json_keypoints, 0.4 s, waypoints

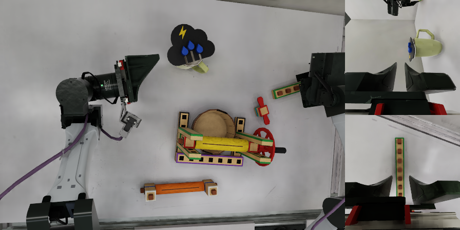R 520 -341 60, 22 -67 -71, -95 -32 1, 53. L 543 168 167, 21 -98 0, 1 0 -100, 22. Camera 449 208 702, -5 -17 -98, 4 -99 16
{"right": {"points": [494.1, -261.1, 145.1, 554.7, -329.6, 59.4, 485.8, -352.9, 60.2]}, "left": {"points": [517.9, 285.7, 167.0, 543.1, 168.5, 145.9, 542.5, 168.3, 187.7]}}

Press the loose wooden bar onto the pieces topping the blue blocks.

{"right": {"points": [500.6, -274.9, 121.0, 562.0, -343.0, 35.5, 492.8, -366.8, 36.0]}, "left": {"points": [517.8, 285.8, 167.0, 543.0, 168.5, 145.8, 542.5, 168.3, 187.8]}}
